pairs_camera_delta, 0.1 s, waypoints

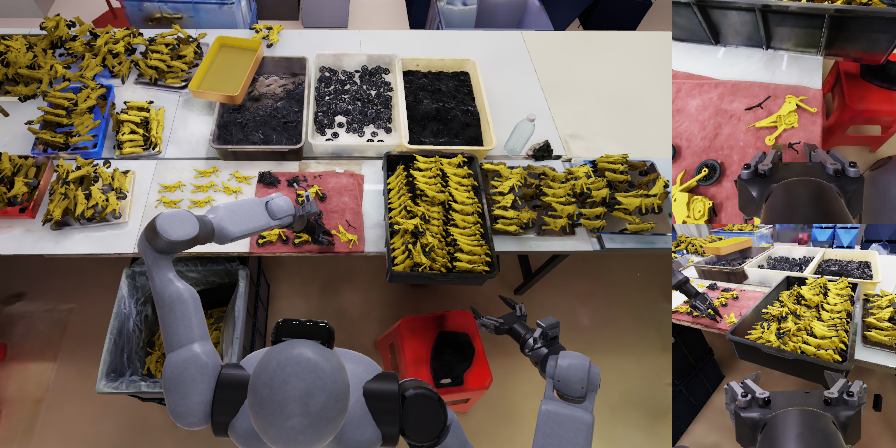R 409 213 1113, -29 -36 88, 94 -29 19, 90. L -14 57 1416, 54 33 78, 17 86 -49, 30. Camera 1274, 1 -49 -87

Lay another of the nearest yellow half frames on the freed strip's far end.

L: position x=-10 y=-10 z=-17 rotation rx=+0.0 ry=+0.2 rz=+0.2 grip=+1
